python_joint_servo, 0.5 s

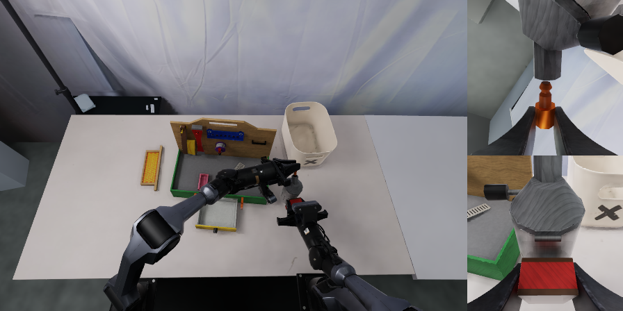R joints 23 67 -7 26 -25 -16, 269 -234 137, 86 13 -50, 14 -99 -1, 40. L joints -46 124 -91 58 -33 95, 355 -216 252, 29 -95 -11, 77 30 -56, 16. Camera -7 -1 988, 48 -3 -88, -2 -100 2
right.servo_j([0.404, 1.175, -0.122, 0.461, -0.444, -0.282])
right.gripper.move(0.040)
left.servo_j([-0.795, 2.169, -1.585, 1.013, -0.581, 1.656])
left.gripper.move(0.016)

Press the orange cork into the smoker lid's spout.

right.gripper.move(0.000)
left.servo_j([-0.795, 2.173, -1.580, 1.003, -0.587, 1.669])
left.gripper.move(0.000)
